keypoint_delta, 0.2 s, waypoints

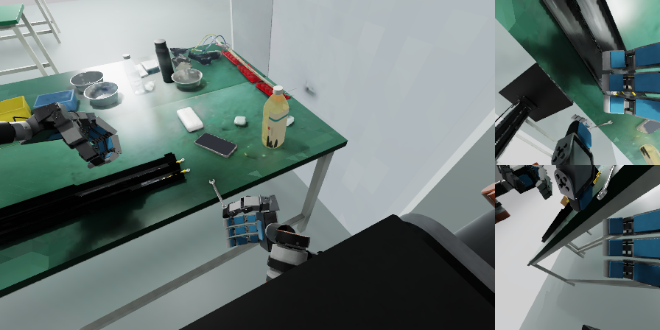R -65 626 364, -100 0 -7, 0 -100 1, 31, tips -99 -65 136, -97 -108 133, -71 -123 130, -46 -141 127. L -374 439 427, 42 75 -51, -17 62 77, 32, tips -100 66 135, -97 112 133, -69 124 130, -41 137 124. Base. Head -26 47. Camera 616, 0 73 68, 100 0 0

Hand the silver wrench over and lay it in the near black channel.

R488501523500504500500495500t500499499i501501499m501501499r501501499 L500500500500503503501498496t500501499i501499499m501499499r500500500 B500500500 E502499
